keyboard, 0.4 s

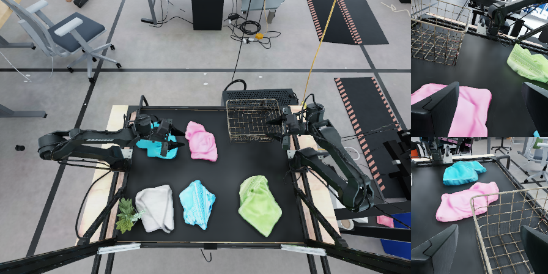R 287 706 366, -93 33 18, 19 2 98, 56. L -110 740 327, 97 26 -5, 2 -27 -96, 56. Camera 910, 0 91 42, 100 0 0

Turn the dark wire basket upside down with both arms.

R> d60 f7 w53 i1 e5 l9 x1 L> d70 f32 w75 i5 j5 x1
